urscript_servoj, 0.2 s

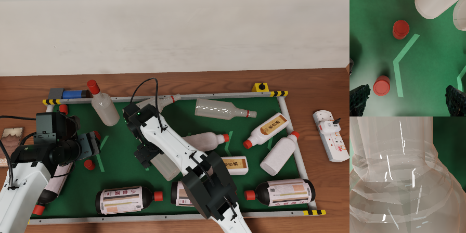R joints 40 140 124 -80 0 0, 351 35 58, -7 -7 -100, 64 -77 1, 94. L joints 3 83 63 -45 6 -16, 346 256 158, 44 -6 -90, 26 -95 19, 81. Camera 78 -37 843, 48 1 -88, -1 -100 -2
servoj([0.6954, 2.4415, 2.1682, -1.3915, 0.0086, -0.0056]) # right
rq_move(2) # right
servoj([0.0449, 1.4527, 1.1075, -0.7783, 0.1078, -0.2716]) # left
rq_move(39) # left

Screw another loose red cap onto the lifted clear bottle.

servoj([0.7017, 2.4309, 2.1788, -1.3931, 0.0050, -0.0072]) # right
rq_move(0) # right
servoj([0.0327, 1.5597, 1.2398, -0.9519, 0.0335, -0.3938]) # left
rq_move(49) # left
